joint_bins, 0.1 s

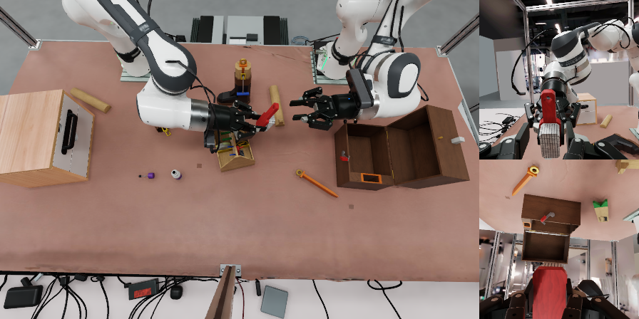R joints 24 27 19 -95 81 135 63, 511 96 345, -8 93 -35, -99 -11 -5, 39. L joints -1 0 -9 -135 -102 101 140, 497 189 399, 11 -99 2, -99 -11 -5, 46. Camera 836 32 936, -32 -1 -95, -2 100 0

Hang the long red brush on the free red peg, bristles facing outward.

128 128 128 128 128 128 128 0 128 128 128 128 128 128 128 131
